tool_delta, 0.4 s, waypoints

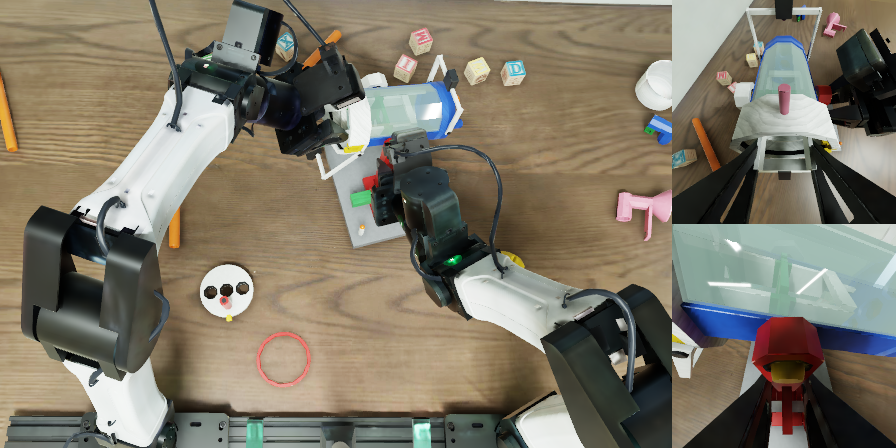R 108 756 346, -23 50 83, 96 0 27, 27. L 26 687 379, 70 69 20, 26 2 -97, 50. Camera 856, 3 95 32, 100 -4 0

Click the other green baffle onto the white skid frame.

R500500500500500500473 L502497500501501505515
